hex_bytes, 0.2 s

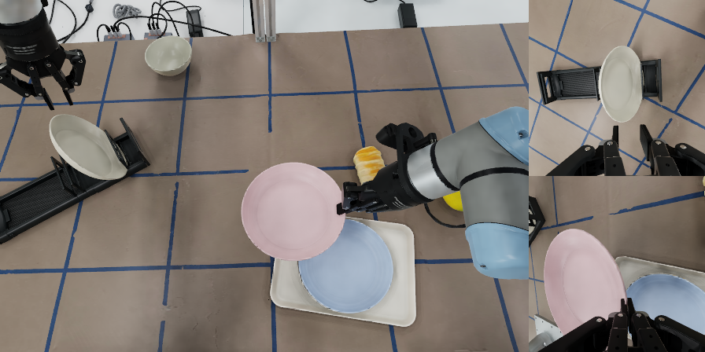R 122 619 217, -53 85 2, 85 53 -1, 4. L -401 493 392, -17 98 -14, 87 22 44, 29. Camera 785, -4 91 42, 100 4 0

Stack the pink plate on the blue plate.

6E89F37F97E679E76AFF28847B893E8ED8007ACAB0
